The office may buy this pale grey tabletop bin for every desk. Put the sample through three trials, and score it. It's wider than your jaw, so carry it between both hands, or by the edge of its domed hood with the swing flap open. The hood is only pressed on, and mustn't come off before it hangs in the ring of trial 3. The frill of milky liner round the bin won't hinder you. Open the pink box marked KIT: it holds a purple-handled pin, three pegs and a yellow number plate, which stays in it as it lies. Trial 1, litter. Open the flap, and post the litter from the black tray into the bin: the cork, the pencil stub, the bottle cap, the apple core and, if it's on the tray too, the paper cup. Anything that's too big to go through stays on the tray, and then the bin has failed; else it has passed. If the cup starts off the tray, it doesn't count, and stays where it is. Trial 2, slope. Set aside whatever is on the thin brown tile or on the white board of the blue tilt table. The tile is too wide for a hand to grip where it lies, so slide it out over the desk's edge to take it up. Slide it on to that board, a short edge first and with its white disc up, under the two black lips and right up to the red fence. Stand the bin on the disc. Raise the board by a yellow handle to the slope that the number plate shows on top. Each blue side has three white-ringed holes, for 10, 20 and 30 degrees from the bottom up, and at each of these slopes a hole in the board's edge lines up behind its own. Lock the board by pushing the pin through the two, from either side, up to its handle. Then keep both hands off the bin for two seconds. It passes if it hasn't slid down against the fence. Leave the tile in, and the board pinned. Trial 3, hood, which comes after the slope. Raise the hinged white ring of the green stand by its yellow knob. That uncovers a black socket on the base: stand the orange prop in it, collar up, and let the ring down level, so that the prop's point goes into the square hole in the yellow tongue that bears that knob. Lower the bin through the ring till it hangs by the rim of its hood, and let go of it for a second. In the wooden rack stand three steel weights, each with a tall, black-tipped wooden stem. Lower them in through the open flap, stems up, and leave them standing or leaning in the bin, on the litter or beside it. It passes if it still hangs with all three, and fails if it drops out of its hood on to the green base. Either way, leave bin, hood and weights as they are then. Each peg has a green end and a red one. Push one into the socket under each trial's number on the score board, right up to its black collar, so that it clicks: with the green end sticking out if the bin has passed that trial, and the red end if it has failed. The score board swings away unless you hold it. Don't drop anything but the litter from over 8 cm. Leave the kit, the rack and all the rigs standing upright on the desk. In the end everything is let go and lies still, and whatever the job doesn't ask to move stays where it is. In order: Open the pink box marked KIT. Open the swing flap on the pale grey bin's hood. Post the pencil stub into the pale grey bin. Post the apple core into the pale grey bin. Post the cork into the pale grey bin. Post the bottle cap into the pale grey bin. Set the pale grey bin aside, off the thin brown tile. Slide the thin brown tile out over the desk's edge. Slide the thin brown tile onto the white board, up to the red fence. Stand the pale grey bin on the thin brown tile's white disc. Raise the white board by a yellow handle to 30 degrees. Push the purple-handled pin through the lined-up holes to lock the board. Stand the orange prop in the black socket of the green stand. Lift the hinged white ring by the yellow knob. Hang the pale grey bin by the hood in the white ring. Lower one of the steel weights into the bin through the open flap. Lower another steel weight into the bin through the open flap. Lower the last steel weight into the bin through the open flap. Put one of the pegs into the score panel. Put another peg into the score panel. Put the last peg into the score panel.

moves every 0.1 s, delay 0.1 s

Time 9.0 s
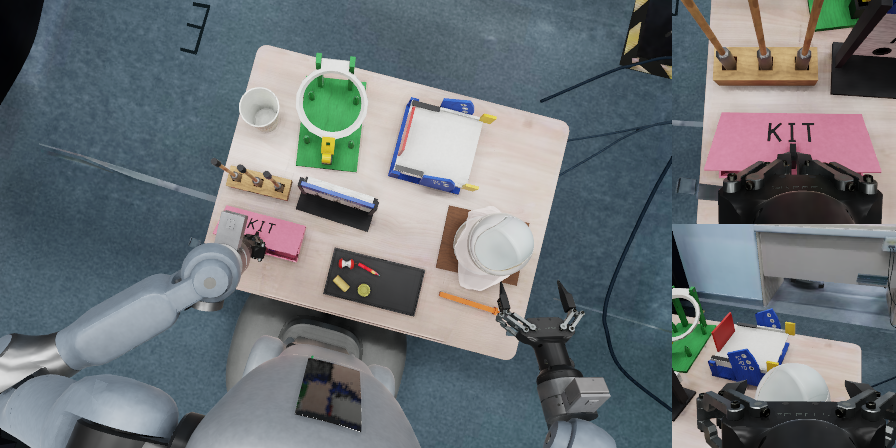C587 R587717238497557582600502502103e550672094 L454764256505599513597498474007e371683202

L499492520487500506494
L500494516487500505494
L501497511492500503514e504482544
L495499511499500502510e499487520
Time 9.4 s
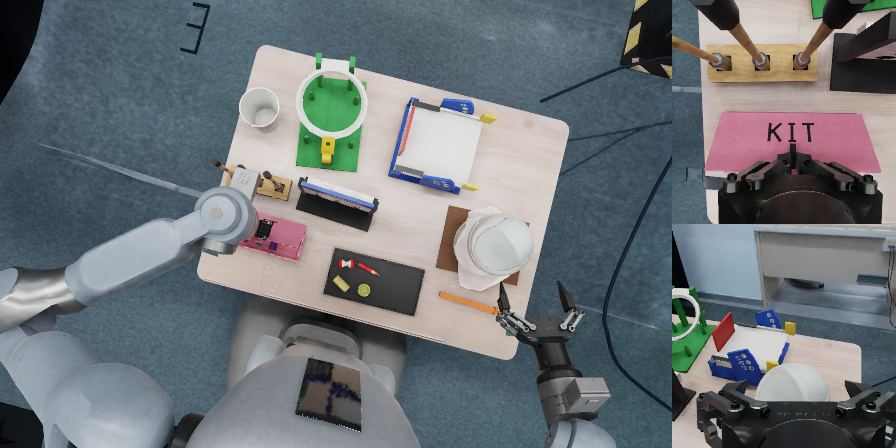C587 R587717238497557582600502502103e550672094 L455761262499600495597499475007e374680224

L498501501500500501508
hold
hold
hold
